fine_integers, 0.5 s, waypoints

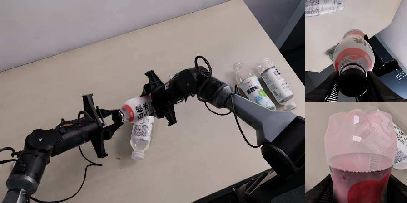R 344 -103 164, 28 43 -86, -94 -7 -34, 54. L 308 6 235, 27 -81 -53, 82 -10 56, 30. Camera 1 18 945, 40 -16 -90, -36 -93 0
34430,-10307,16436,-19779,16987,940,5353,30765,561,23528,17936,11774,-3088,3014

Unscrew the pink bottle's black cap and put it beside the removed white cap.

34309,-10045,16468,-19816,16915,981,1364,29994,2518,24881,17708,12269,-3377,0
